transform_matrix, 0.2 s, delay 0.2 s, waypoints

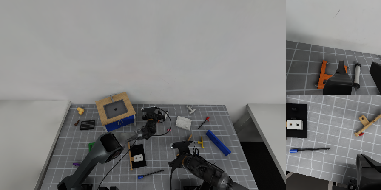R 146 -210 172, 33 8 -94, 21 -98 -1, 0. L 466 -107 119, 85 -25 -46, -13 -95 29, 46. Camera -78 -27 965, 63 1 -78, 1 -100 0
right matrix: 0.921 0.209 0.330 0.146 0.194 -0.978 0.077 -0.210 0.338 -0.006 -0.941 0.172; gripper: 0.000
left matrix: 0.510 -0.127 0.851 0.466 0.184 -0.950 -0.252 -0.107 0.840 0.286 -0.461 0.119; gripper: 0.046

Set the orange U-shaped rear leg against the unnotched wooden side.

right matrix: 0.925 0.202 0.321 0.146 0.188 -0.979 0.075 -0.210 0.329 -0.009 -0.944 0.172
left matrix: 0.503 -0.145 0.852 0.450 0.022 -0.983 -0.181 -0.103 0.864 0.110 -0.492 0.063; gripper: 0.100
